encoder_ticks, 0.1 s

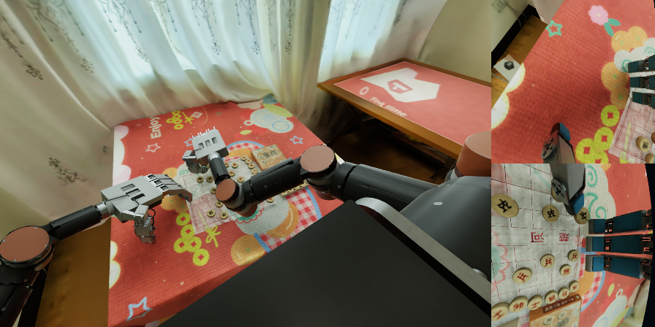R joints 161 -99 -27 53 -5 -78 -72, 678 -187 39, 2 -14 -99, -72 68 -11, 14, tips -98 -68 134, -91 -99 128, -61 -107 118, -35 -122 113. L joints -128 -91 -57 63 -74 -45 -115, 526 47 32, -3 24 -97, 78 -60 -17, 145, tips -104 36 147, -159 208 125, -127 221 126, -95 234 127. Torso joints 420. Base. Head -32 46. Camera 120 -32 613, 60 -36 -72, -52 -85 0
3880,923,1746,2649,1990,1165,1226,14,-98,-68,134,-91,-99,128,-61,-107,118,-35,-122,113,587,1011,1403,2760,1209,1532,736,145,-104,36,147,-159,208,125,-127,221,126,-95,234,127,420,0,0,2048,1684,2572

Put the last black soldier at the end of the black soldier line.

3877,921,1741,2643,1990,1169,1233,14,-98,-67,134,-92,-100,129,-61,-107,118,-36,-122,113,587,1011,1403,2760,1209,1532,736,144,-104,36,147,-159,208,125,-127,221,126,-95,235,127,420,0,0,2048,1684,2571
